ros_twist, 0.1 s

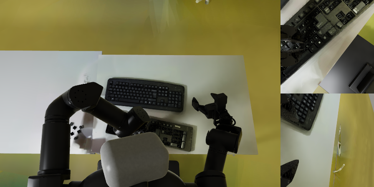R 479 -343 121, 77 21 -59, 25 -97 -2, 92. L 289 -16 51, 0 -3 -100, -59 81 -3, 14. Camera 69 -24 1301, 33 1 -94, 1 -100 -1

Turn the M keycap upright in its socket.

right_twist: {linear: {x: 0.000, y: 0.000, z: 0.000}, angular: {x: 0.00, y: 0.00, z: 0.00}}
right_gripper: {position: 0.092}
left_twist: {linear: {x: -0.005, y: -0.004, z: -0.002}, angular: {x: -0.01, y: 0.03, z: -1.96}}
left_gripper: {position: 0.000}
